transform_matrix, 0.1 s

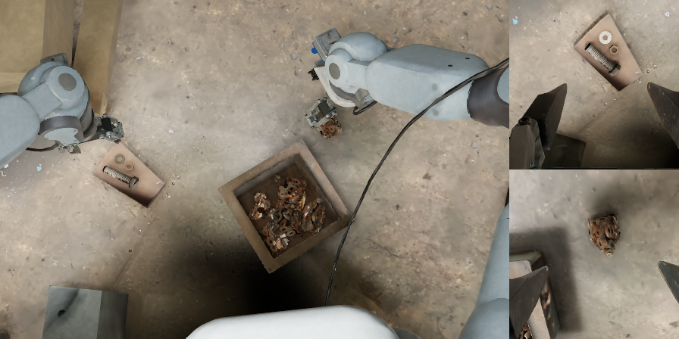R 489 -181 123, 0 0 -100, 38 -92 0, 92. L 452 275 211, 1 0 -100, 16 -99 0, 69. Camera 107 20 1450, 21 -2 -98, -10 -99 0
right matrix: 0.923 0.385 0.000 0.489 0.385 -0.923 0.000 -0.181 0.000 0.000 -1.000 0.123; gripper: 0.092
left matrix: 0.987 0.160 0.008 0.452 0.160 -0.987 0.003 0.275 0.009 -0.002 -1.000 0.211; gripper: 0.069

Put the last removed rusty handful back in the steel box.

right matrix: 0.924 0.383 -0.005 0.492 0.383 -0.924 0.000 -0.184 -0.004 -0.002 -1.000 0.109; gripper: 0.093
left matrix: 0.987 0.160 0.008 0.452 0.159 -0.987 0.004 0.275 0.008 -0.003 -1.000 0.211; gripper: 0.070
